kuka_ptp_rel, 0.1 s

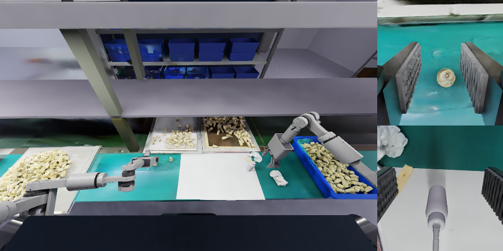R joints -85 59 91 -104 50 101 114, 429 -462 121, -1 -1 -100, -100 -1 1, 68. L joints 62 85 -25 -96 4 80 -86, 468 229 81, 57 -1 -82, -2 -100 0, 32. Torso joints 190. Base. Camera 59 1 818, 69 0 -73, 0 -100 0

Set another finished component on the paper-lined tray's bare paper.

R: GRIP(69.8)
L: PTP_REL {A1 0.11, A2 0.09, A3 0.13, A4 0.25, A5 0.19, A6 -0.20, A7 -0.16}
L: GRIP(33.0)
